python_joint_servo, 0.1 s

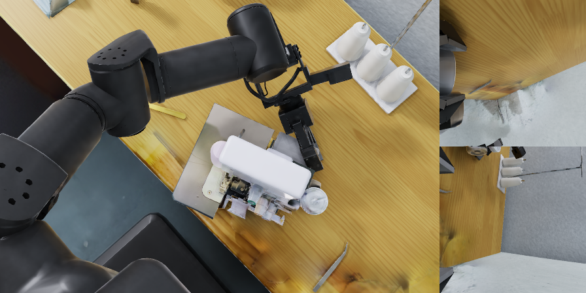R joints 69 -9 -7 -149 -8 2 4, 252 -226 169, 95 15 -28, 16 -99 2, 107. L joints -49 23 -51 -56 44 61 -70, 432 37 50, -27 -90 -35, -43 -21 88, 57. Camera 165 18 1053, 15 16 -98, 74 -67 0
right.servo_j([1.200, -0.154, -0.115, -2.607, -0.132, 0.038, 0.078])
right.gripper.move(0.107)
left.servo_j([-0.851, 0.394, -0.892, -0.982, 0.774, 1.065, -1.221])
left.gripper.move(0.057)

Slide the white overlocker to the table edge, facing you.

left.servo_j([-0.865, 0.387, -0.889, -1.035, 0.789, 1.076, -1.236])
left.gripper.move(0.015)
